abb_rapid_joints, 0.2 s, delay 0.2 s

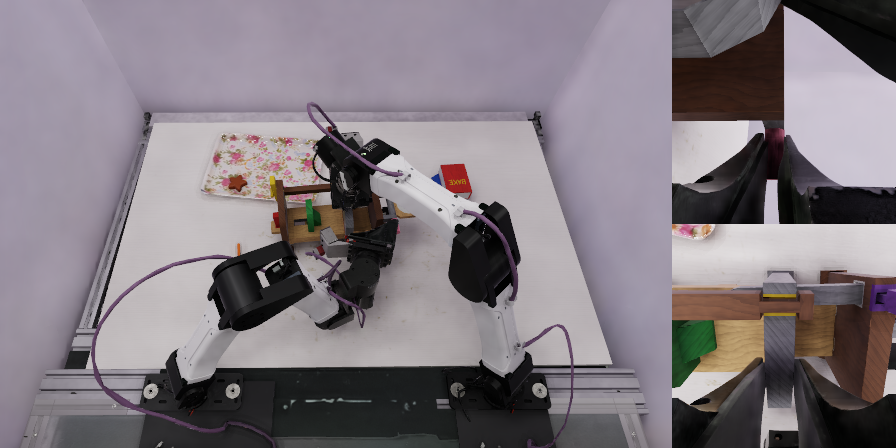R joints 42 120 110 -56 17 33, 375 -7 132, 50 4 -87, 10 -100 0, 18. L joints -64 124 53 70 -52 -90, 325 -100 118, 98 -20 -1, 1 -2 100, 13. Camera -189 24 952, 53 -1 -85, 0 -100 0
T_ROB_R: MoveAbsJ [42.3,120.2,110.4,-55.6,16.7,32.8], vmax, fine, tool0;
T_ROB_R: g_MoveTo 18.0;
T_ROB_L: MoveAbsJ [-63.8,123.7,52.5,69.8,-52.0,-90.0], vmax, fine, tool0;
T_ROB_L: g_MoveTo 13.4;

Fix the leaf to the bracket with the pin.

T_ROB_R: MoveAbsJ [42.4,120.0,110.2,-55.0,16.6,32.8], vmax, fine, tool0;
T_ROB_R: g_MoveTo 0.0;
T_ROB_L: MoveAbsJ [-64.6,124.7,55.1,67.9,-53.3,-90.2], vmax, fine, tool0;
T_ROB_L: g_MoveTo 0.0;
